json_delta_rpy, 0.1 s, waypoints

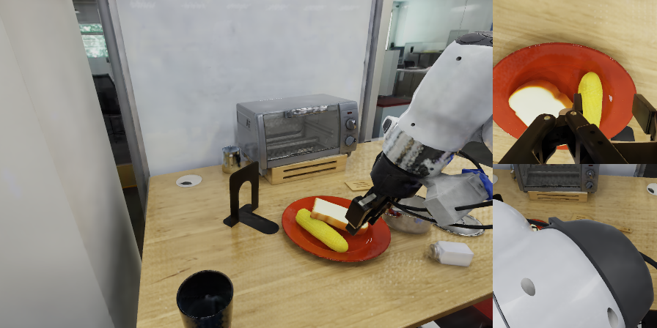R 451 89 110, 32 -7 -94, 21 98 0, 55. Camera 306 533 433, 66 -63 -41, -70 -72 -3

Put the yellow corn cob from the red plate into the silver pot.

{"arm": {"position": {"x": 5.8, "y": 0.4, "z": 2.8}, "rotation": {"roll": -0.4, "pitch": -0.6, "yaw": 0.0}, "grip": 0.63}}
